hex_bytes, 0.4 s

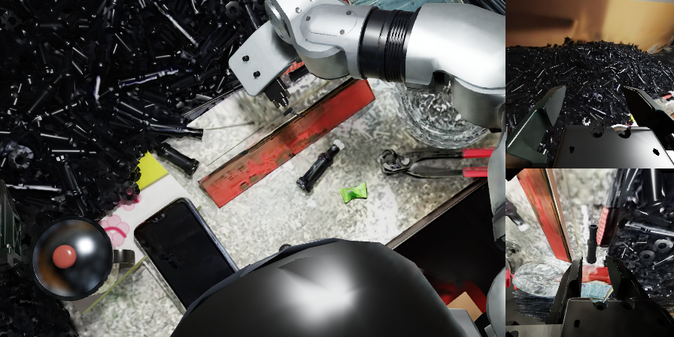R 74 678 263, 18 98 10, -53 1 85, 32. L -260 530 67, -19 31 93, 98 -4 21, 82. Camera 725, 0 98 18, 100 0 0

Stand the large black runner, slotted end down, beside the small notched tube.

8048018057FE8037F298B800800800800800800000
